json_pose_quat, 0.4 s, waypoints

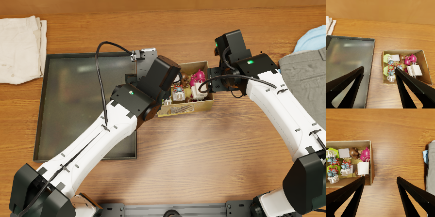R 372 -156 155, 37 -3 -93, 5 -100 5, 70. L 364 69 197, 67 5 -74, 7 -100 0, 69. Camera 17 29 898, 34 0 -94, -2 -100 -1
{"right": {"position": [0.372, -0.156, 0.155], "rotation": [0.019, 0.982, 0.029, 0.187], "gripper": 0.070}, "left": {"position": [0.364, 0.069, 0.197], "rotation": [0.014, -0.931, -0.033, -0.363], "gripper": 0.069}}

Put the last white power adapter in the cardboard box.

{"right": {"position": [0.373, -0.163, 0.178], "rotation": [-0.002, 0.977, 0.029, 0.210]}, "left": {"position": [0.353, 0.074, 0.197], "rotation": [0.012, -0.936, -0.025, -0.351], "gripper": 0.070}}
